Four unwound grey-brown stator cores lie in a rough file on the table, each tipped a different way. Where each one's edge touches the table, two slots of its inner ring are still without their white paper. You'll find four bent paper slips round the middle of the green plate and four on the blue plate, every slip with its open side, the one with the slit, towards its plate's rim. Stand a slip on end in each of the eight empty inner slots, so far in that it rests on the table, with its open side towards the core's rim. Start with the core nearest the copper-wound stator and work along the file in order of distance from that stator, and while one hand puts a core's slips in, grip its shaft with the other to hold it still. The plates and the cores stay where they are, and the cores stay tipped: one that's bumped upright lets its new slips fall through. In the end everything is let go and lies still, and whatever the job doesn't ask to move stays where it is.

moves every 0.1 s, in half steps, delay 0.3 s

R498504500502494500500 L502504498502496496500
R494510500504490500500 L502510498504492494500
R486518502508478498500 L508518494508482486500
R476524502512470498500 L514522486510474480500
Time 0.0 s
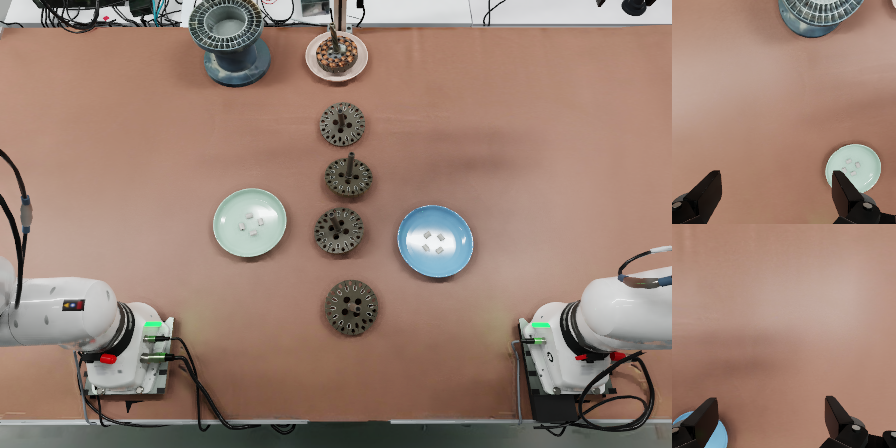C569 R640646419501600501600499500088e639590299 L388641416502600495599497489089e377593303

R456534498514460498487 L520528470514466474487
R442538492518454498487 L522530454516460470487
R428544485518452500474 L528534438516456470474
R420546481520452500486 L533536428516454470486
R436532478514464502487 L526528434512464478487
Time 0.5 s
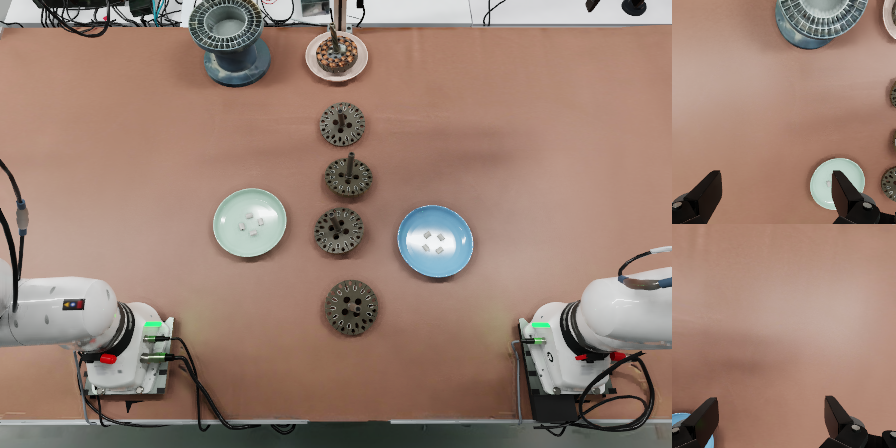C569 R637651422501600506599498515082e638589298 L390646418511599500599489499083e376592299

R434532478514466504487 L528530434510466480486
R430534482514464506488 L530530434510464480487
R436530484514466506488 L530528444510466482487
R428536483514466506500 L532532440510466482485
R424540483514466508500 L538532436510464482487
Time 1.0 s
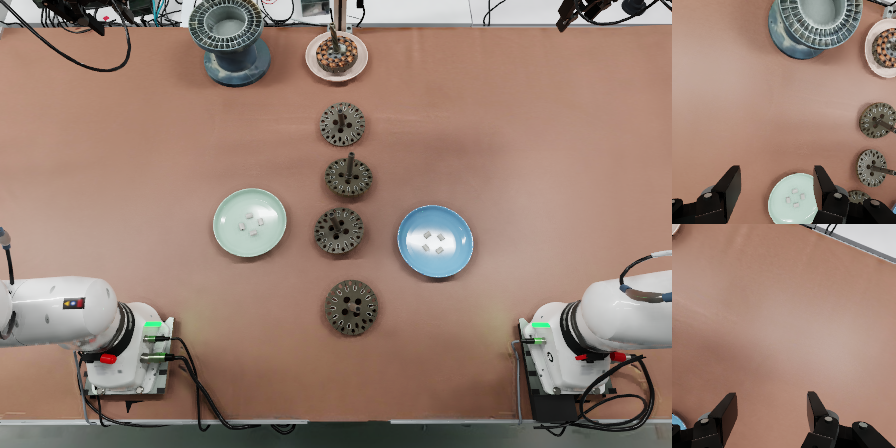C569 R625660423499599515592495540056e637588293 L396652410524596511594474520057e377588283

R424536485514466508500 L540530436510466482487
R422538485512466508500 L542534432510464484500
R420540485512466508500 L545536428510462484500
R420540487512466508500 L544536430510462486500
R418542491512466508500 L547538426510462488500
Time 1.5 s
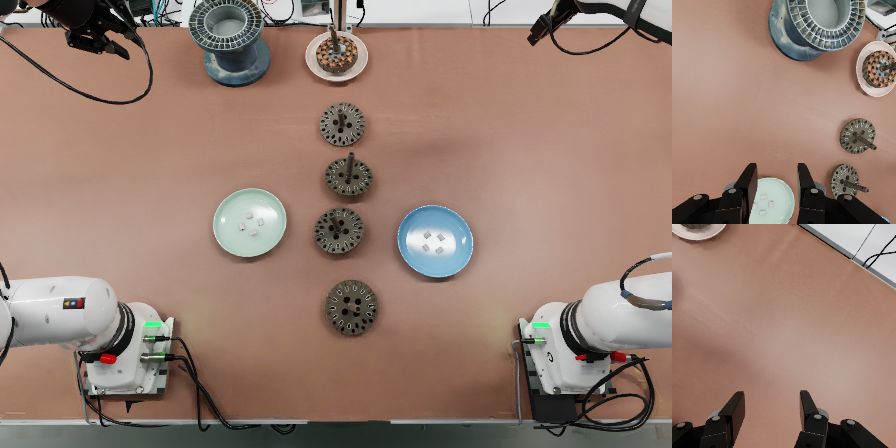C569 R612669424492597521581494558050e636588292 L401660403531593520586464537036e378588270

R416546495512466510500 L547540424510462488500
R412550499512466510500 L547540424510462490500
R412554503512466510500 L545544424510462492500
R410556505510466510500 L543544424510460494500
R410556507510466512500 L543544424510460496500
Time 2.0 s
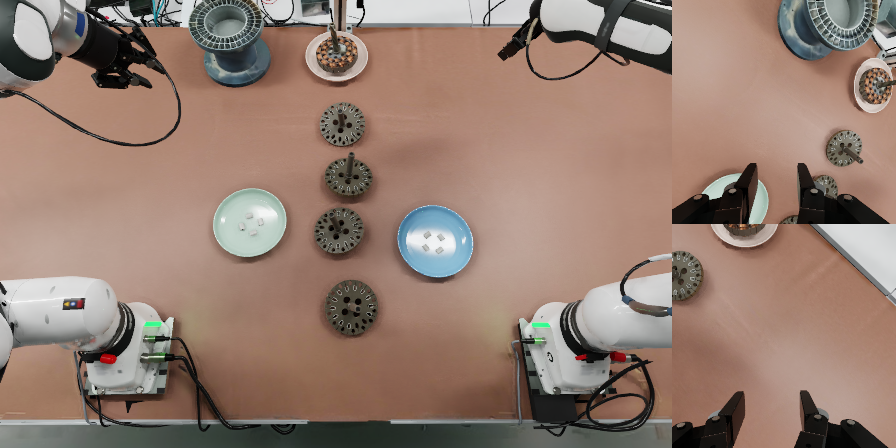C569 R598678422484595525567492574050e634588292 L410669393532590530573457553036e381590256

R432538508506476510500 L528528442508470496500
R434538508506476508500 L526528444508472500500
R430540508508474510500 L524530446508470500500
R416544509508470512500 L532540442506464502500
R430534508506476510500 L526530450506472502500
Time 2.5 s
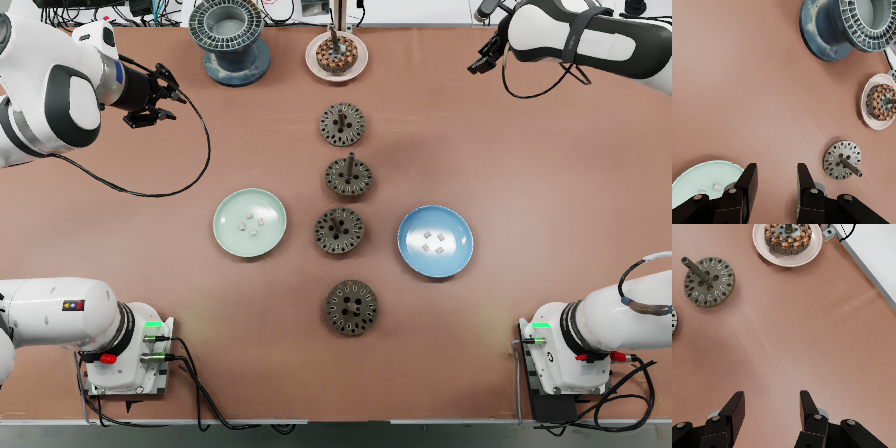C569 R584688423474593526552491585050e632589298 L418679382526589538560455566036e384595243

R428540509506476510500 L522530450506472504500
R424540513506474510500 L520530452508470506500
R412542515508470512500 L522538450506466508500
R428532517506478512500 L512528462508472506500
R424534519506476512500 L508528464506472510500
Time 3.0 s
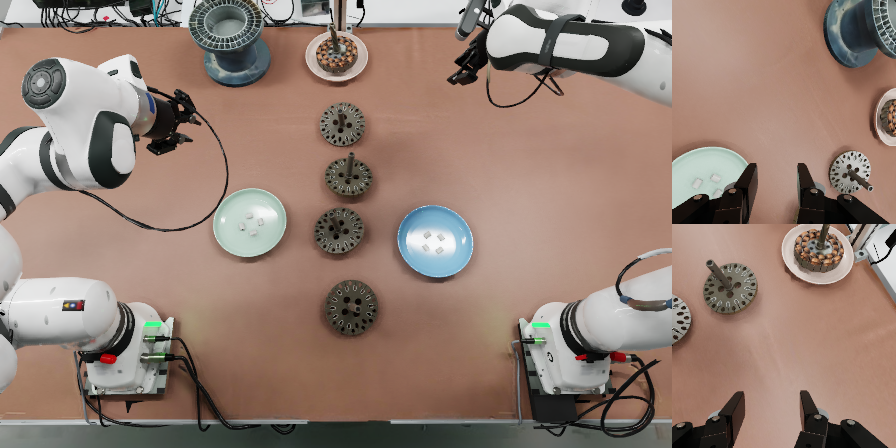C569 R573697422466591524538490592050e630592304 L425688374517590541550457575036e388599236

R420538519506474514500 L504530468506470512500e554554442
R410542519506470514500 L508536464504466514500e564560444
R426532519506478512500 L500526472504472512500
R426536521504478514500 L500524472504472514500
R422538521504474514500 L504524472502472516500
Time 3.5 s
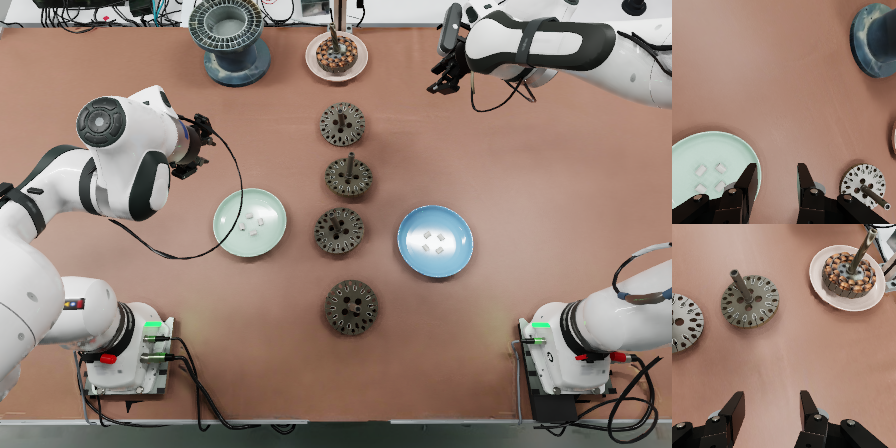C569 R561705422458589520523489597050e628595311 L431697366506591542540460582036e393603231

R412542519504470516500 L512532468500468518500
R406548519504468518500 L516536470500466522500
R404550521504466520500 L516536474498466524500
R408550521502468520500 L512534478498468526500
R410548523502466520500 L510534482498468528500
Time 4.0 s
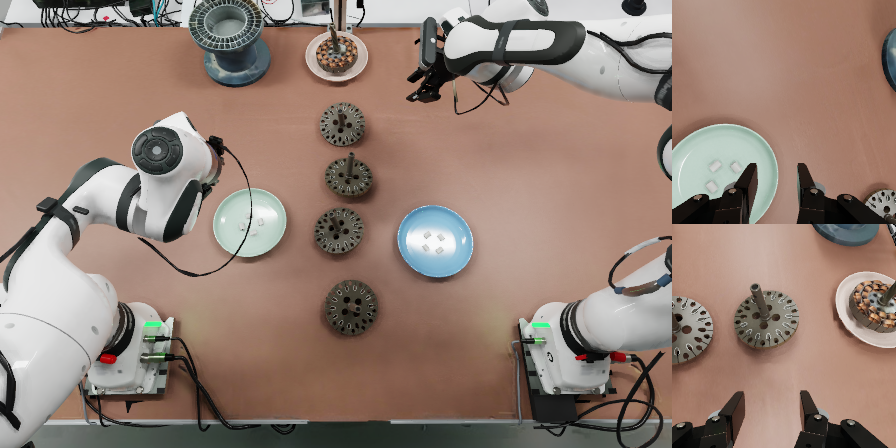C569 R548714423451586514506487599050e625601321 L434707359491592539529465589036e402609227

R408548521500464522500 L508534484498468530500
R414540519500466520500 L506530488498470530500
R414542519498464522500 L508536488496470532500
R412544517498462520500 L508540488494468534500
R428534517498468518500 L506530496496474530500
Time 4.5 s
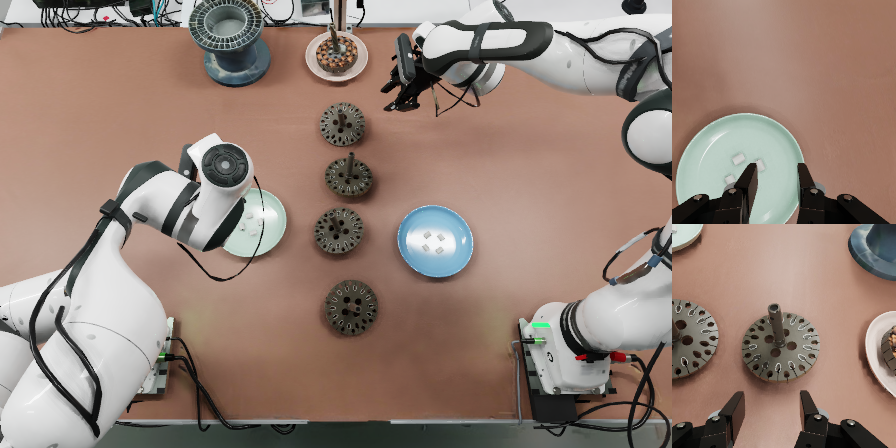C569 R534725423443582503486486598050e623612333 L439718351473592530516474595036e413613229

R432536520498468516500 L506536496494472534500
R434536518498466516500 L506544494492470538500
R438532514498466516500 L508554492490466542500
R442528514500470516500 L510560494488466546500
R450524514500476512500 L508562502488468546500
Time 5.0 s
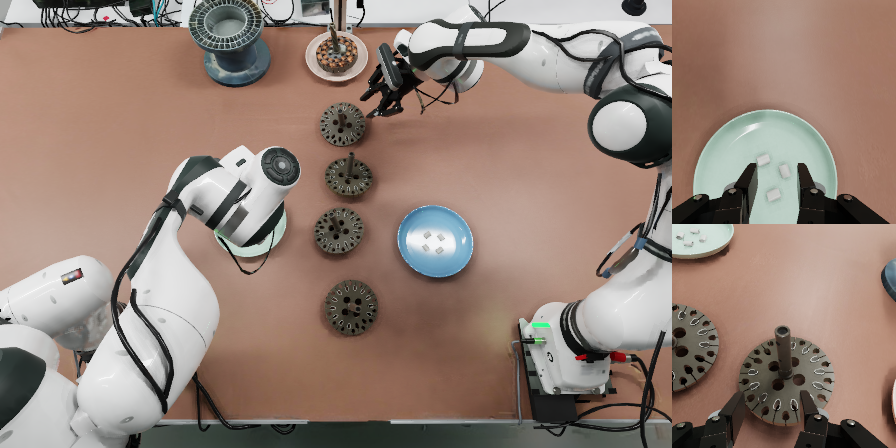C569 R522734423436576489467486593050e621626343 L442728345456589515503484599036e426618236

R458520512500482508500 L504560506486470546500
R468508510502488506500 L500542514492480538500
R476500510502494504500 L500538516494482534500
R482494508502496504500 L500532512494484532500
R488492504 L502524508496488526500
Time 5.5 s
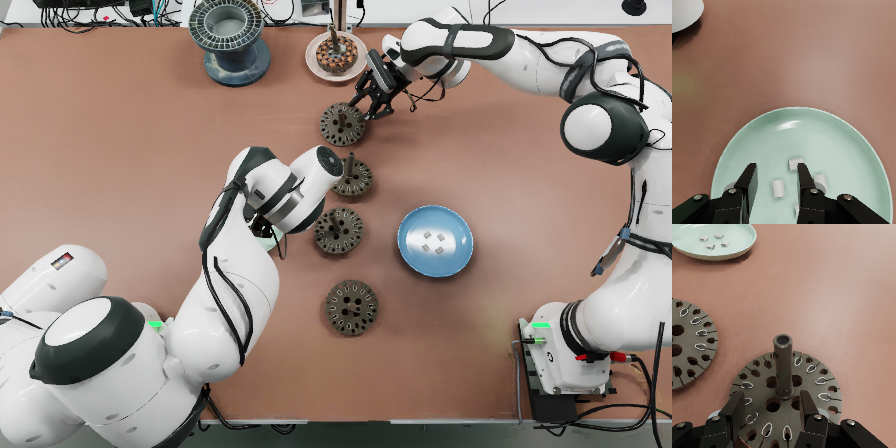C569 R515740424434572478454485588050e619638349 L445740340438578492484497599036e442627250

R488492504 L502524510496490524500
R490492502 L500524512498492520500
R490494502 L500522512498492518500
R494498502 L500518512500494516500
L500518512500496512500
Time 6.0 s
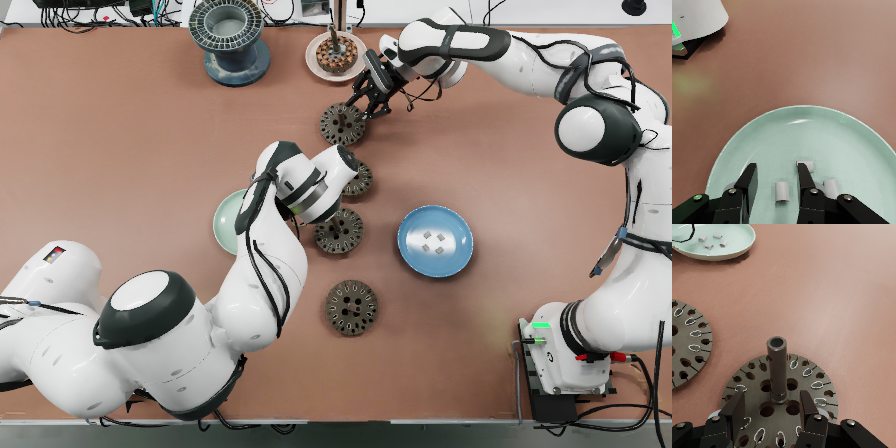C569 R513740424433571478454484587050e618641350 L446747339429568481475501597036e450637260

L500518512502498510500
L500520510504498508500
L500522508504498506500
L500518508504498506500
R502496500 L500514510
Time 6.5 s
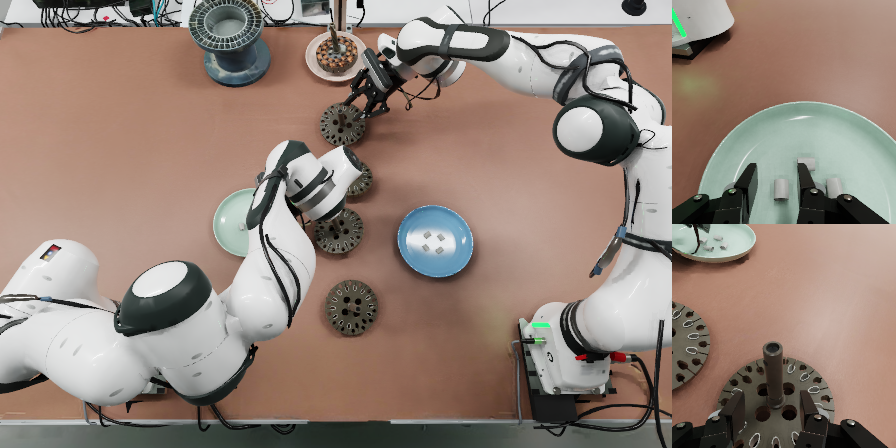C569 R512740425433571477453483587050e617642350 L446750339427564478473502596036e452642263

L502510510
L502510510
L502508510
L502508508
L502506506
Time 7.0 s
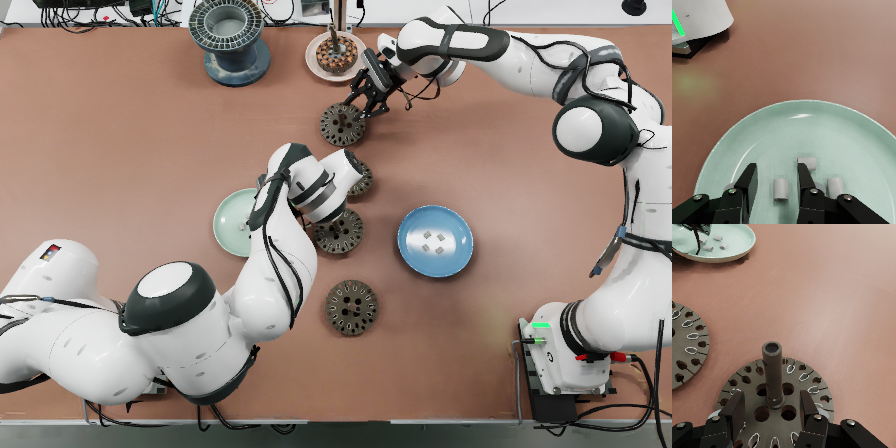C569 R512740425433571477453483587050e617642350 L445751339426563478473501596036e453643264

L500502504
hold
L500496500
L502494498
L500494498
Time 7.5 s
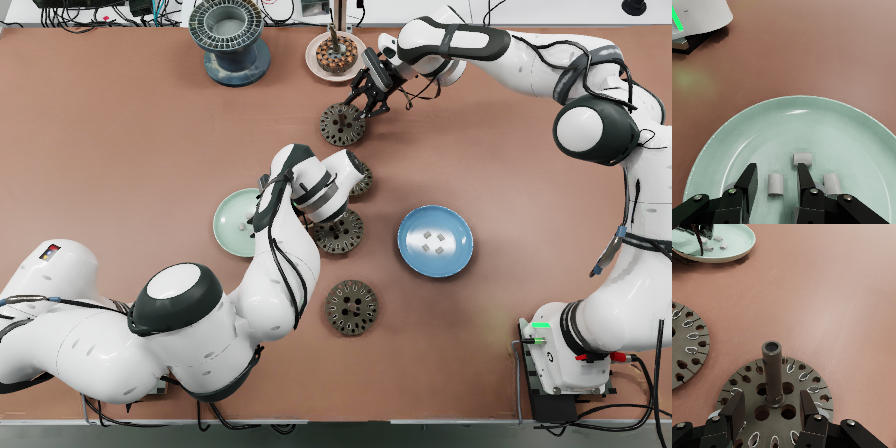C569 R512740425433570477453483587050e618642350 L446753341425562478472500596036e454646264

L500496496
L500498496
L500498494
L500498494
L500498494
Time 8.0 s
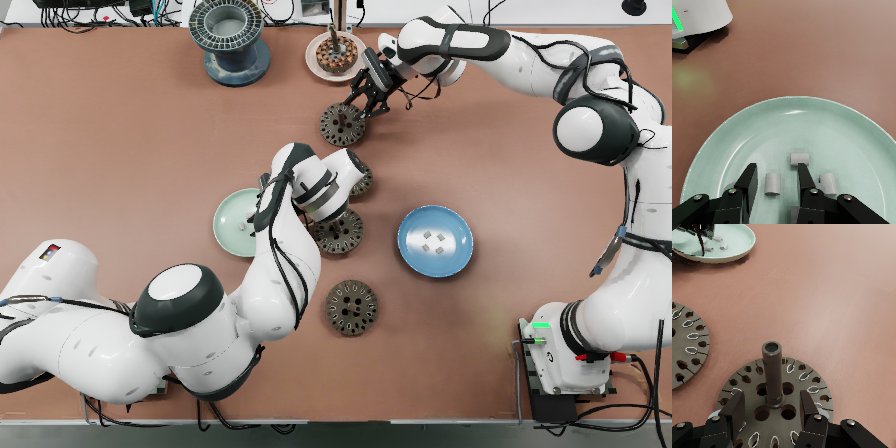C569 R512740425433570477453483587050e618642350 L446753341425562478471499596036e454647264

L498498496
L498498496
hold
L496498498
L496498498
L496498498
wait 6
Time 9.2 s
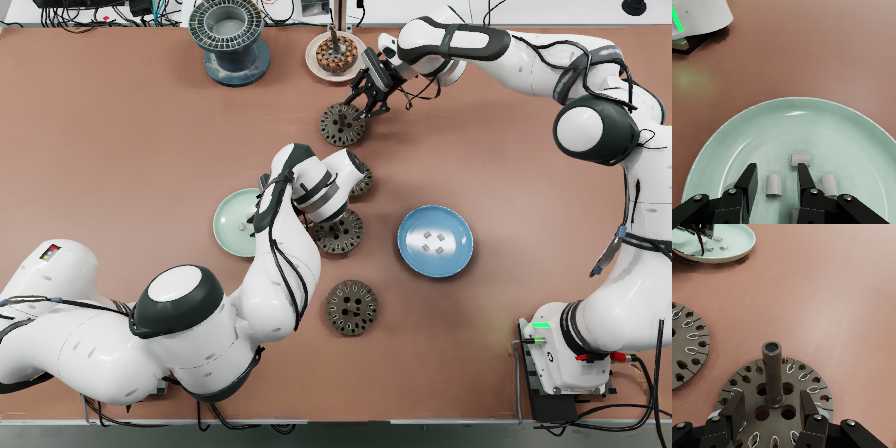C569 R512740425433570477453483587050e618642350 L445752341425562478471499596036e454647264

hold
hold
hold
hold
L500502502
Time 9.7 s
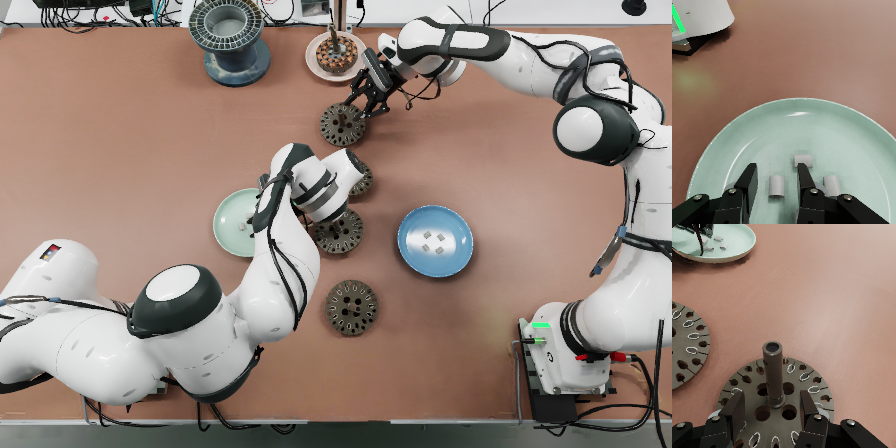C569 R512740425433570477453483587050e617642350 L446752340425562478471500596036e454646264

R494508496 L502510500
R486518494 L502516498500496500500
R478526492 L502520498
R470532494 L502522498
R468532498 L502522502
R466534504502502500494 L500520504502498500490
R468536506502504500494 L500520506502498500490
R468536510502504500494 L500518506502498502490
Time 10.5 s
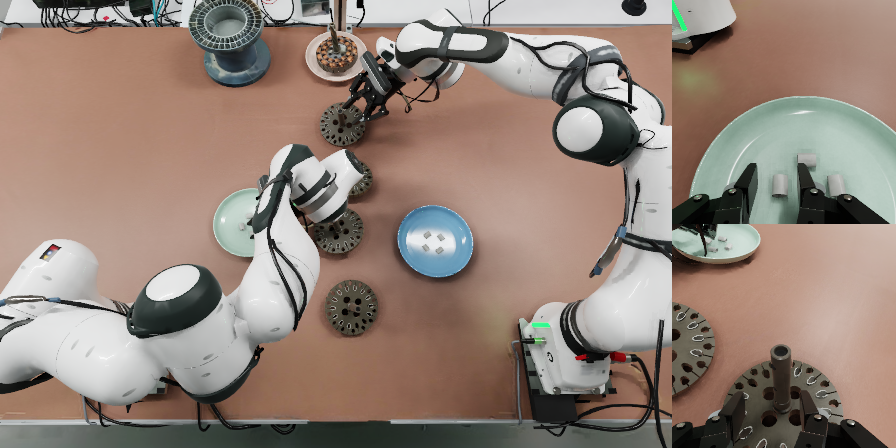C569 R511741422434571475452484586050e617642350 L446753339426563477471501596036e454646263

R472532514 L500516506
R472530516502504500492 L502516506
R472528518502504502492 L502516506
R474526518502506502492 L502516508
R474528516 L502514508
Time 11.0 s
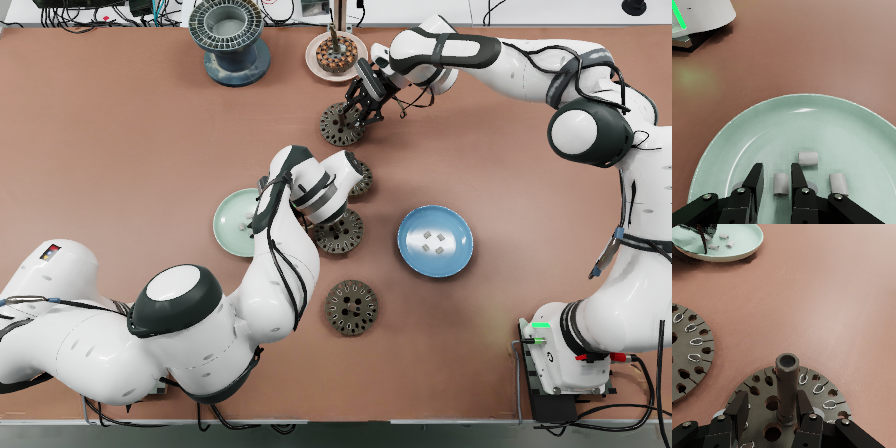C569 R509744420434571475451485586043e615643350 L446754339426563477471501596026e454646264

R476528516 L504510508
R476524516 L506508508
R478522516 L506504506
R478522516 L504502502
R480520516 L502500500
